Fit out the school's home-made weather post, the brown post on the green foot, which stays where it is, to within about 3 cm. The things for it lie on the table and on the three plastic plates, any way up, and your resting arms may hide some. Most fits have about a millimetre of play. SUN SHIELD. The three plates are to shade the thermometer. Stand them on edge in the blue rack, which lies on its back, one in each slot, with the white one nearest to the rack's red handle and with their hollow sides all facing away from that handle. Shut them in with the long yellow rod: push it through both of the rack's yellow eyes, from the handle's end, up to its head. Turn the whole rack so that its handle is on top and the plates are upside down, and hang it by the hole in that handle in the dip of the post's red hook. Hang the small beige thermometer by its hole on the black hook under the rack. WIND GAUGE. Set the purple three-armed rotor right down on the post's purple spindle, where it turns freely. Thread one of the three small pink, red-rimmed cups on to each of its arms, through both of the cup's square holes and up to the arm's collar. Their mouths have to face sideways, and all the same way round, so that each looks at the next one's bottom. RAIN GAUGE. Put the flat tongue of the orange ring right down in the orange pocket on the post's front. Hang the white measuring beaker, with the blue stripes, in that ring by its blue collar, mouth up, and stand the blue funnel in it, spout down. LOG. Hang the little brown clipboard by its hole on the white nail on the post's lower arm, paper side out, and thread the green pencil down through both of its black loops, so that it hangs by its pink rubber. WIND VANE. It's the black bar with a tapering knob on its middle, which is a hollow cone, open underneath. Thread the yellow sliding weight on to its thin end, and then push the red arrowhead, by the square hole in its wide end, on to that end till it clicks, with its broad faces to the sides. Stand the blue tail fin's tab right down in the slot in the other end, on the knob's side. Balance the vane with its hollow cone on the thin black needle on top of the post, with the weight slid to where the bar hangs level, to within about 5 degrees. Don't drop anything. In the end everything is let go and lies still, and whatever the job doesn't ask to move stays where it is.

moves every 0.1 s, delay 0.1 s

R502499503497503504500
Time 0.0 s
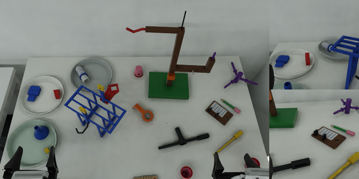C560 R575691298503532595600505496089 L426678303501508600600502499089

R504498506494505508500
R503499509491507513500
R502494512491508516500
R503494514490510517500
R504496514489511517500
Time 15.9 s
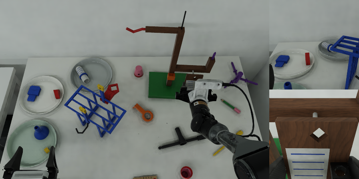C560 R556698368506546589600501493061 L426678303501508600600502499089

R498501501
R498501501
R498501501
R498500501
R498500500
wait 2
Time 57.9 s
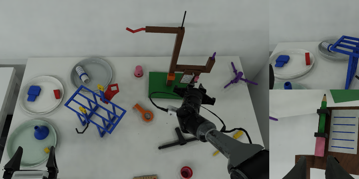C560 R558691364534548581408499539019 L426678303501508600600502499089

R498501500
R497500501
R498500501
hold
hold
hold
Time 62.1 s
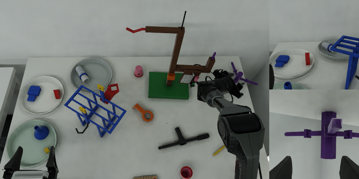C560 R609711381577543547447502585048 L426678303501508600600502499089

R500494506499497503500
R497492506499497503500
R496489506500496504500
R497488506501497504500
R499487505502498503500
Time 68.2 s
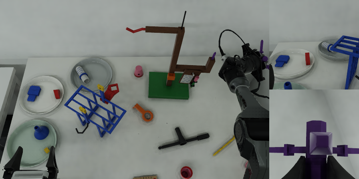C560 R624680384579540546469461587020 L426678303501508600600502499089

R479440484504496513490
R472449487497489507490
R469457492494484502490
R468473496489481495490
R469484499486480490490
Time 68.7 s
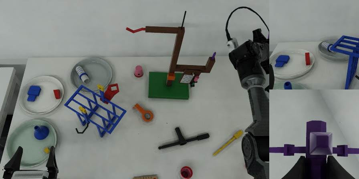C560 R616656376572550548472457586020 L426678303501508600600502499089

R470489503486480487490
R471492504486481485490
R466495505487479487490
R460497505488478490490
R455498508492477496490
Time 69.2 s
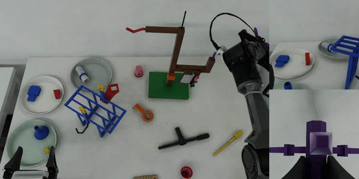C560 R604649373567550555447480583020 L426678303501508600600502499089

R451499510495476501490
R457501511497479503490
R457504516498480501490
R457506520498482498490
R458506523499483497490
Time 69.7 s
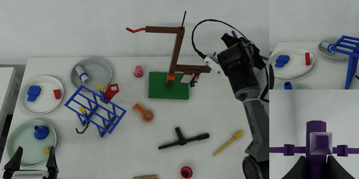C560 R589648371552557563430486570020 L426678303501508600600502499089

R467505522500486498490
R472507523500490495490
R477508523501493493490
R478508523501494492490
R481506522502494492490
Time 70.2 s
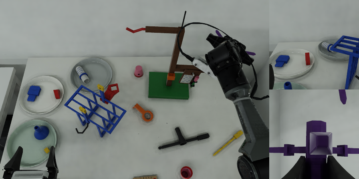C560 R578647374547557567422492562020 L426678303501508600600502499089

R484505520502495494490
R487504520502495494490
R488505521502496493490
R489505522502495492490
R489505522502495492490
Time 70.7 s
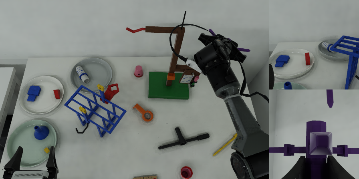C560 R574648377550555567421497561020 L426678303501508600600502499089

R491505520502495494490
R492504517502496495490
R493504515502496496490
R493504515502496497490
R494504515503496497490
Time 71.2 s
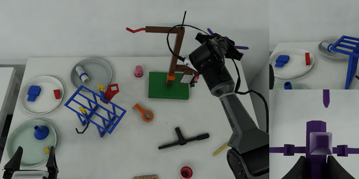C560 R574648378551553567420500560020 L426678303501508600600502499089

R494504515502496497490
R494504513502496498490
R495502509502496499490
R496499505502497500490
R499499502
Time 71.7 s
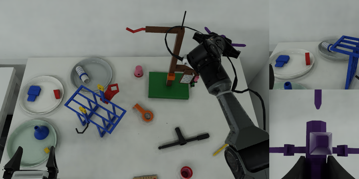C560 R572649382550551570418501558020 L426678303501508600600502499089

hold
hold
hold
R501499499
R501498499
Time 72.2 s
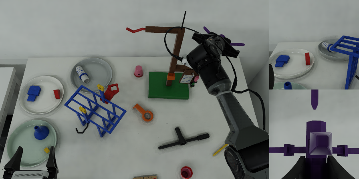C560 R572650382550550571418501557020 L426678303501508600600502499089

R501498499
R501498499
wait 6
R503501499
R505502498501500500490
R504505499
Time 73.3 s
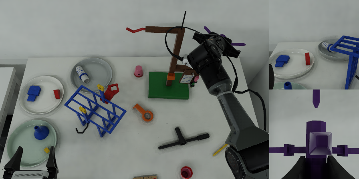C560 R573649382550550571418501557020 L426678303501508600600502499089

R502507501
R500507502
R499506502
R498505502499500499490
R498503501
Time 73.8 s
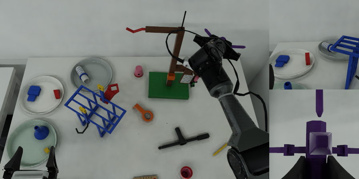C560 R573652382549550571418500557020 L426678303501508600600502499089

R498502501
R498502501
R498502501
R498502501
R498502501
R499502501
R499503500
R500502500
hold
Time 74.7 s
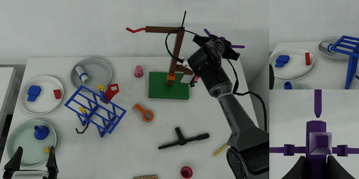C560 R573652382550550571418501557020 L426678303501508600600502499089

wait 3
R499502500
R498504500
R498506500
R498508500
R498509500
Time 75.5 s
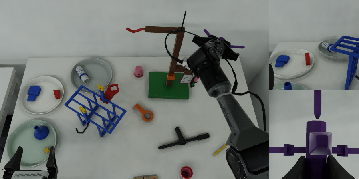C560 R573653382550550571418502557020 L426678303501508600600502499089

R497509501
R496510501500498501490
R496511501
R496510501
R498509500
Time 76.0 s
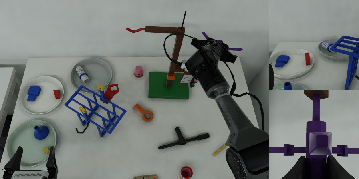C560 R572656382550550570418502557020 L426678303501508600600502499089

R498508500
R498508500
R498508500
R498508500
R498509500
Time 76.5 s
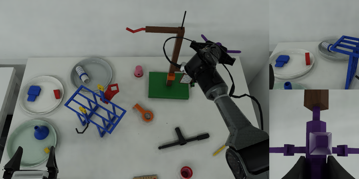C560 R572659382550551570418502557020 L426678303501508600600502499089

R498507500
R498507500
R498508500
R498509500
R498507500
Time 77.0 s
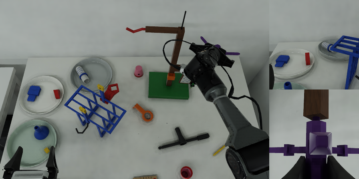C560 R572662382550550570418502557020 L426678303501508600600502499089

R500503500
R501502500
hold
hold
hold
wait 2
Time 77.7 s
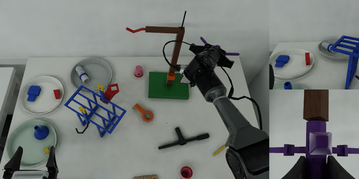C560 R572662382550550571417502556020 L426678303501508600600502499089

hold
hold
hold
hold
R501501500500501500518
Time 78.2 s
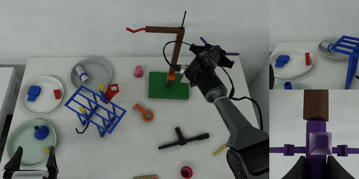C560 R572662382549550571417502556020 L426678303501508600600502499089

R501501500500501500518
R501501499500501500513
hold
hold
hold
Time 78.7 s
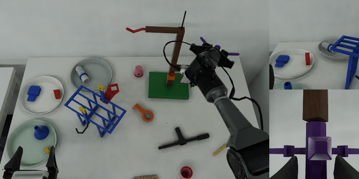C560 R572663382549550571417501556036 L426678303501508600600502499089

hold
R495493489499502500500
R491486478
R489485478
R490485482
R493490488
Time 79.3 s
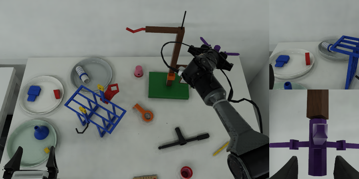C560 R570660378550550570418502557036 L426678303501508600600502499089

R495493490
R495494490
R494494491500499500500
R496495493
R498497495
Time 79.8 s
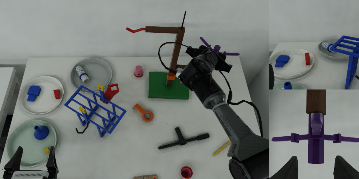C560 R568658375550550571418501557036 L426678303501508600600502499089

R498498496
R498498497
R498498497
R499497497
R499498498
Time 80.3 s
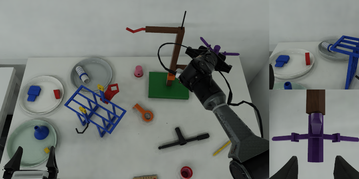C560 R567657374549550571417501556036 L426678303501508600600502499089

hold
hold
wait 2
R503498497502502506500
R506496495505504512500
R507495490506506518500
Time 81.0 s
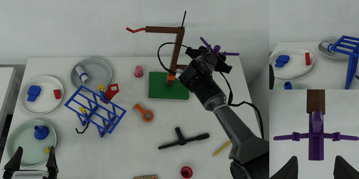C560 R567657373549551571418499557036 L426678303501508600600502499089

R506495487507507522500
R505498485506508523500
R505501484505509523500
R509506481503511523500
R512510478502513522500
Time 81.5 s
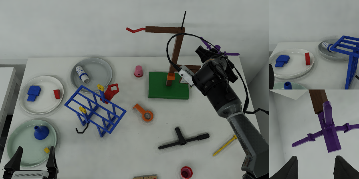C560 R570655365543558569430474566036 L426678303501508600600502499089

R515515477500514521505
R516519476499515521505
R516525476497516520506
R516528475496517520500
R516531476495517519505
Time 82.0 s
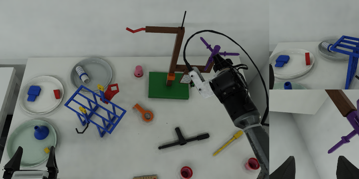C560 R577659354540569560454459579043 L426678303501508600600502499089

R515532476495518519500
R514532477495518519505
R513533477496519518500
R512533478496520518500
R511533479496520518500
